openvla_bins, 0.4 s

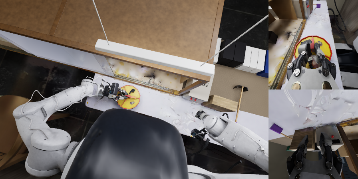R 412 157 897, 15 -4 99, -82 -56 10, 40. L -52 40 943, 95 19 23, -15 97 -18, 8. Camera 1027, 0 -18 -98

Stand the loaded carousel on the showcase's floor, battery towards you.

128 128 128 128 128 128 85 128 124 108 128 127 128 0
